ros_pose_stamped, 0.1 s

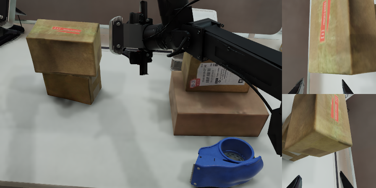R 495 76 220, 48 76 -43, 64 4 77, 45. L 517 334 245, 55 -62 -56, -71 1 -71, 45. Camera -117 10 623, 73 1 -69, 5 -100 3
right_pose: {position: {x: 0.4954, y: 0.0762, z: 0.2202}, orientation: {x: 0.445, y: 0.720, z: 0.532, w: 0.006}}
right_gripper: {position: 0.0452}
left_pose: {position: {x: 0.5172, y: 0.3336, z: 0.2445}, orientation: {x: -0.524, y: 0.711, z: -0.468, w: 0.042}}
left_gripper: {position: 0.0453}

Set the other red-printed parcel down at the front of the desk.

right_pose: {position: {x: 0.5131, y: 0.0765, z: 0.2090}, orientation: {x: 0.461, y: 0.706, z: 0.536, w: 0.040}}
right_gripper: {position: 0.0451}
left_pose: {position: {x: 0.5168, y: 0.3535, z: 0.2262}, orientation: {x: -0.541, y: 0.706, z: -0.454, w: 0.046}}
left_gripper: {position: 0.0452}
